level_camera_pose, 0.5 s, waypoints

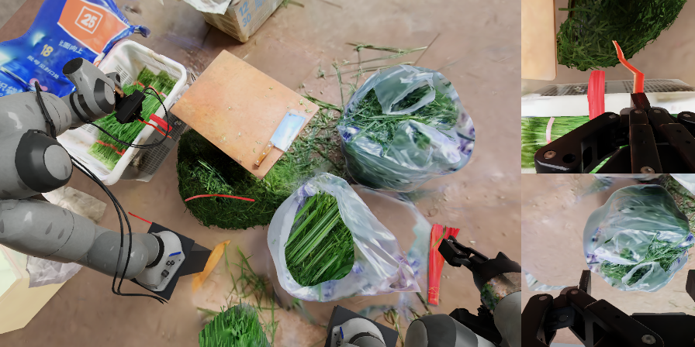R 339 657 3, 19 88 44, -93 1 37, 88. L -659 929 519, 0 100 -1, -58 0 -82, 1. Camera 1444, -16 95 27, 99 17 0
R585664251519588544407501537088 L335732380500600499442500418001

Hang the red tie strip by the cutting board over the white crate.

L319736390500600501445501417000
